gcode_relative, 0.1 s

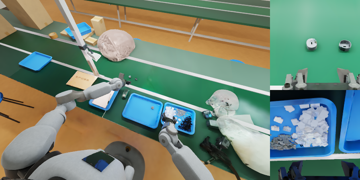R 495 -236 132, 71 0 -71, 1 100 0, 69. L 717 247 41, 68 3 -73, 5 -100 1, 55. Camera 171 -101 922, 46 23 -86, 42 -91 -2

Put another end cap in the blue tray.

T1 G91 G1 X0.0 Y0.0 Z0.0 A0.0 B0.0 C0.0 S69.9
T2 G91 G1 X8.4 Y2.1 Z-2.7 A0.0 B0.0 C0.0 S53.5
